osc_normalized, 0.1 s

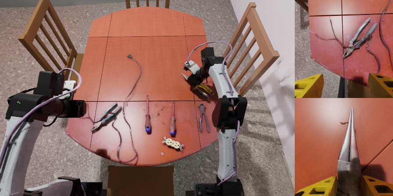R 562 -245 44, 26 28 -92, 72 -69 -1, 27. L 283 281 264, 40 0 -92, 0 -100 0, 52. Camera -8 -20 876, 48 3 -88, 1 -100 -3

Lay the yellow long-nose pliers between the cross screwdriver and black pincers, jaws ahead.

[0.002, 0.000, 0.000, 0.000, 0.000, 0.000, 0.64, 0.000, 0.000, 0.000, 0.000, 0.000, 0.000, -0.13]
